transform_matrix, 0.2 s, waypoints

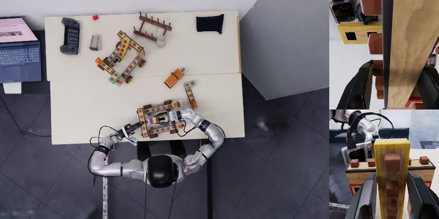R 247 18 227, -12 99 -3, 99 12 -2, 31. L 236 95 191, 38 -93 1, 0 -1 -100, 43. Camera 240 -24 1505, 5 -1 -100, -9 -100 0
right matrix: 0.019 0.993 -0.119 0.247 0.029 0.118 0.993 0.018 0.999 -0.022 -0.026 0.227; gripper: 0.031
left matrix: -0.926 0.003 0.378 0.236 -0.378 -0.007 -0.926 0.095 0.000 -1.000 0.007 0.191; gripper: 0.043

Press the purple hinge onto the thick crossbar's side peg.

right matrix: 0.010 0.991 -0.131 0.245 0.032 0.130 0.991 0.022 0.999 -0.015 -0.030 0.227; gripper: 0.000
left matrix: -0.925 0.003 0.380 0.236 -0.380 -0.006 -0.925 0.095 -0.001 -1.000 0.007 0.191; gripper: 0.000
